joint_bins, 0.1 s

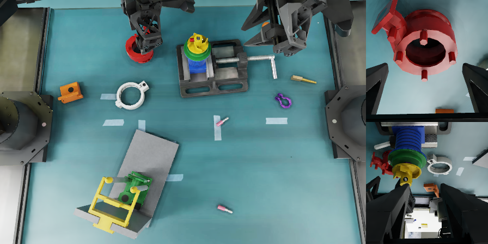R joints -33 -15 27 23 54 133, 146 -127 217, -1 53 -85, -100 -5 -2, 31. L joints 33 26 -4 3 82 10, 232 128 73, -10 24 -97, -93 -36 0, 77. Camera -142 2 673, 23 2 -97, -1 -100 -2

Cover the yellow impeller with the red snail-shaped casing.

128 128 128 128 128 128 104 128 129 129 128 126 128 255
